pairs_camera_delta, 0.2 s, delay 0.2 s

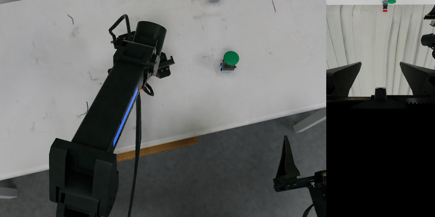R 273 56 582, -17 -93 32, -99 16 -4, 84. L -64 -86 820, -12 0 99, -94 33 -11, 70. Camera 817, 0 -30 -95

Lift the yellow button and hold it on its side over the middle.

L: position x=+0 y=+1 z=+3 rotation rx=-0.1 ry=+0.0 rz=+0.1 grip=-70
